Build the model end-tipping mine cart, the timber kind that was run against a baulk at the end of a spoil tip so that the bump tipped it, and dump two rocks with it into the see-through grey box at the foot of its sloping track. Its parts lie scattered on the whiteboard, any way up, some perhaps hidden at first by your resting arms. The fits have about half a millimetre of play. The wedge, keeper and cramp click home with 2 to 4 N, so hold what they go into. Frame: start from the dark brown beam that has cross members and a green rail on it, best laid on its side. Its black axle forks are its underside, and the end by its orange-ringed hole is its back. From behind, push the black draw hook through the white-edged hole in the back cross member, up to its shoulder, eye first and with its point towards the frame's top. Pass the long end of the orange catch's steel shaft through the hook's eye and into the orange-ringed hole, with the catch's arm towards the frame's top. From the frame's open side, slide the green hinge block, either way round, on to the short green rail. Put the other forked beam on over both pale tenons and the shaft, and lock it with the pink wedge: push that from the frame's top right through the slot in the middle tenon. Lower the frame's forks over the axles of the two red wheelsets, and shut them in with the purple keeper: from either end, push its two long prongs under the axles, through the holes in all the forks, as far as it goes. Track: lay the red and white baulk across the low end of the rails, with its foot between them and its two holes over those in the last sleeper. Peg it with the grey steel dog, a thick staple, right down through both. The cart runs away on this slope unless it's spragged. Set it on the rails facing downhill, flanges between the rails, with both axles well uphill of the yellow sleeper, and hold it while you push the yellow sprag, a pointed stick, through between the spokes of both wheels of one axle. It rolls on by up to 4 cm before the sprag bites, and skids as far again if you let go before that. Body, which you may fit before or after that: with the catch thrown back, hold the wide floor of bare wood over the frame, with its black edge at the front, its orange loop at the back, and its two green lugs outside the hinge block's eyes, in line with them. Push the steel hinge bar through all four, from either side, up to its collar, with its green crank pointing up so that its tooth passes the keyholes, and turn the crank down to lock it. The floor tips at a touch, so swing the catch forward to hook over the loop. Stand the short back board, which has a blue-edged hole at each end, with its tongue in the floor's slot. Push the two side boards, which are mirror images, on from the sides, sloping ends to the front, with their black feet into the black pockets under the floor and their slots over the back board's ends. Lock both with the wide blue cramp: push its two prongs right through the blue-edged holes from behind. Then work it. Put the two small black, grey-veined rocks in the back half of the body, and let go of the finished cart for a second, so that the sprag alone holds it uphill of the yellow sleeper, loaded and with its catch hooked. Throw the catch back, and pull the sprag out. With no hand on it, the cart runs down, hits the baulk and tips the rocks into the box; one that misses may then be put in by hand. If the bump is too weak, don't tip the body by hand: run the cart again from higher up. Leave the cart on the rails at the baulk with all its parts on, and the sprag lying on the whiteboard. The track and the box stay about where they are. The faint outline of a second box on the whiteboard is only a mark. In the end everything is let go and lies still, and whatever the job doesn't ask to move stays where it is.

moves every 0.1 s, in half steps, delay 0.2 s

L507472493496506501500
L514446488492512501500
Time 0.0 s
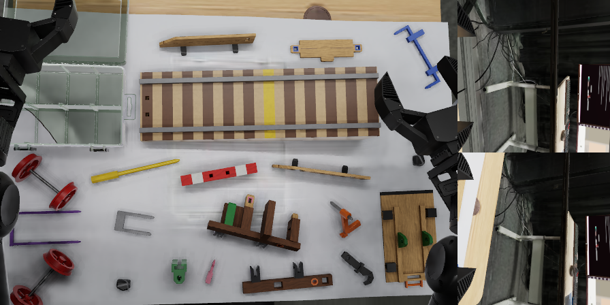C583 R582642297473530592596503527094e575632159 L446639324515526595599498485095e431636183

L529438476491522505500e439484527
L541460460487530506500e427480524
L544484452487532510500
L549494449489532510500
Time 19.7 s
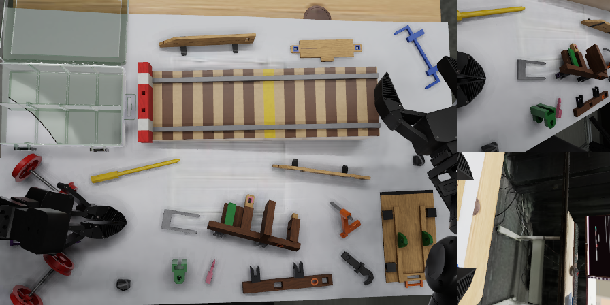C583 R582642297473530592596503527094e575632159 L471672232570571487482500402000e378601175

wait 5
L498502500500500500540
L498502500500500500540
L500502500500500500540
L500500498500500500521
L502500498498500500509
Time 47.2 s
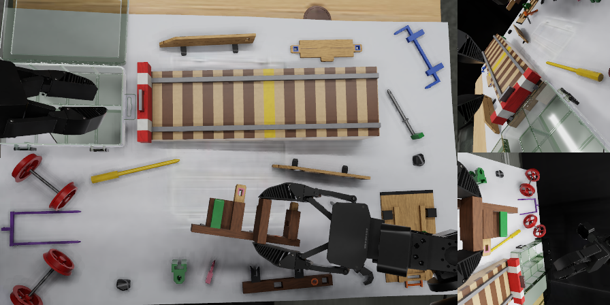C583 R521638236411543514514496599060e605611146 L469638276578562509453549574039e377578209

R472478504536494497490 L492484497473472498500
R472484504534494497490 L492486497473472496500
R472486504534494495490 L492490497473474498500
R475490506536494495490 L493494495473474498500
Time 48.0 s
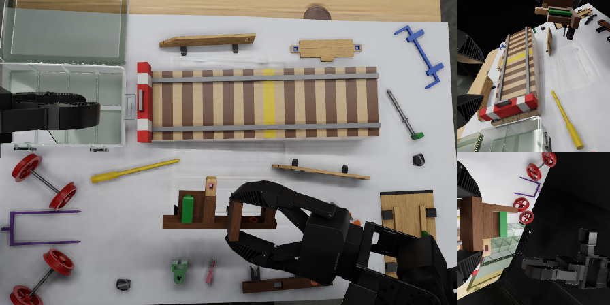C583 R510632239412539528503446584060e603612146 L468632273577562514437573526039e375576205

R475506506533496491490 L496498488473474496500
R475508508535494491490 L500498488471474494500
R475510508535494491490 L500498484471476494500
R477516507533496491490 L500498486471476494495
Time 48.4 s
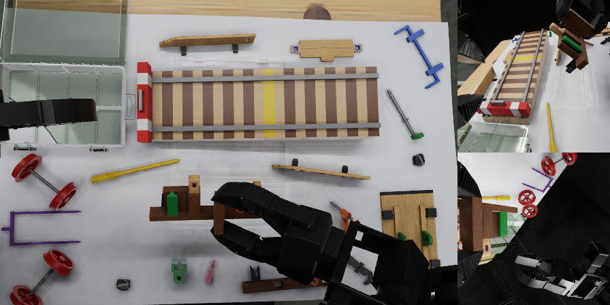C583 R505634241414537535496426567060e602613147 L468630271577562517438578498039e373575201

R477520507533496491490 L500498486471474494495
R486512504519498493490 L500500484471476492495
R494502501 L502500482471476492500
R498496500 L502500484471476492500
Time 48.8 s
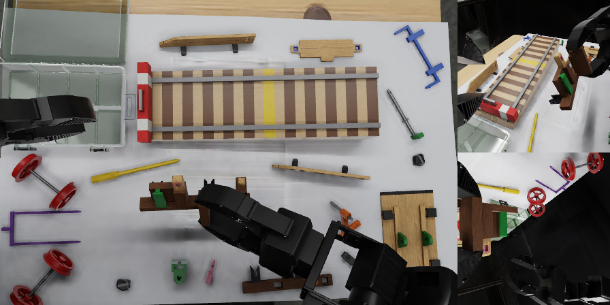C583 R502638242415534540489414550060e601615148 L468628269577561519446579470035e371574196

R498496500 L503498481471478492500
R498496500 L504500483471478492500
R498496500 L504500483470478490500
R498496500 L505502481470480490500
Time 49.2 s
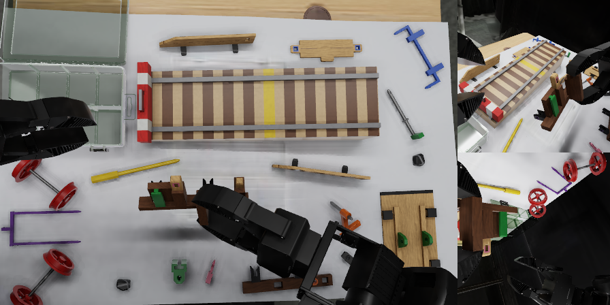C583 R501638242415534540489414550060e601615148 L468627266578559520461572443034e370571192

R500496500 L505502481470480490500
L505502481468480490500
L505502481468480488500
L507504481468482488500
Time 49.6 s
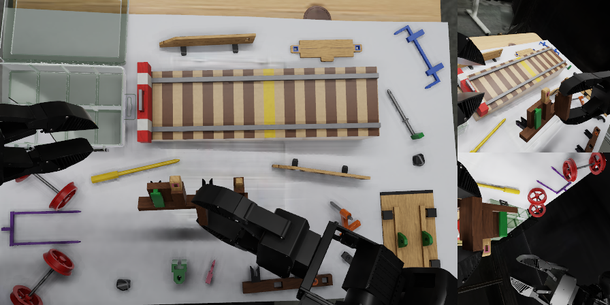C583 R501637242415534540489414550060e601616148 L469627264580557520475561425034e369570189

L508504483468482488500
L510504483470486488500
L510504483472488490500
L506504487479490493500
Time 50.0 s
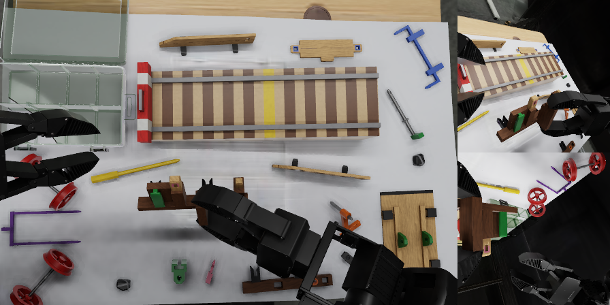C583 R501637242415534541489414550060e601616148 L471627261582554518490544411034e368569187

L506504487481492493500
L506506487477492491500
L506506487477492491500
L505504491487498496500
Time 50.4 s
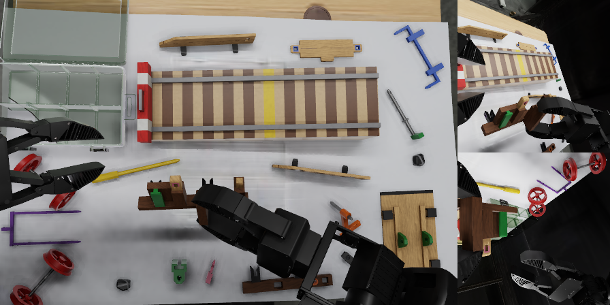C583 R501637242415534541489414550060e601615148 L472627259585551515500529404034e368569187

L503502495
hold
hold
hold
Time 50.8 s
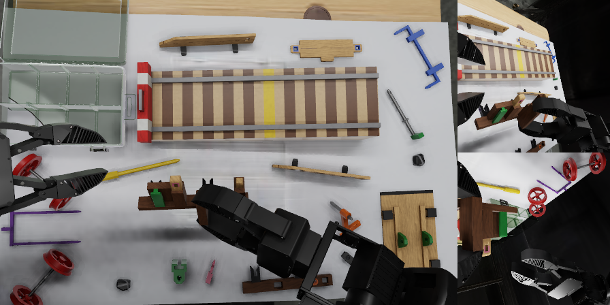C583 R501637242415534541489414550060e601615148 L473628257585550513501524403034e368569187

L507504493485496494500
L510506486470492488500
L513512480464492489500
L515514480464494489500
L519514479464498489500
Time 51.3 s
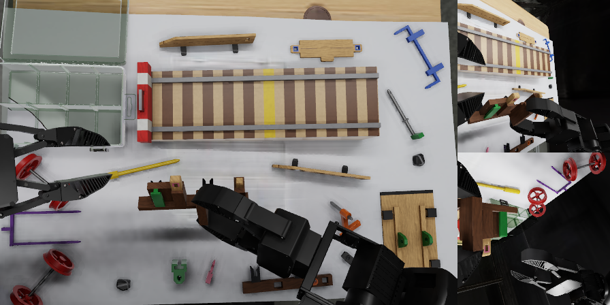C583 R501637242415534541489414550060e601615148 L475629255588547509507506400034e369571188

L518518481462500489500
L522520483462504491500
L524522483463506493500
L530522482465508495500
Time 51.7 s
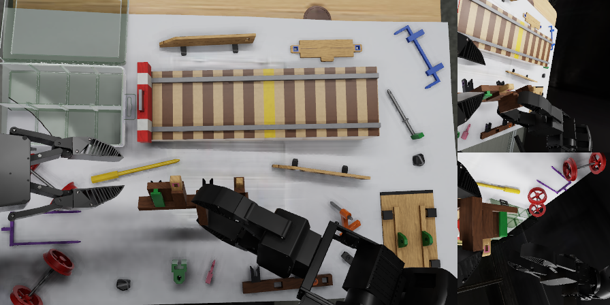C583 R501637242415534541489414550060e601615148 L479632251591540497506478403034e370575192

L528522486469508496500
L523516491479506497500
L519512493488504500500
L519512493492504501500
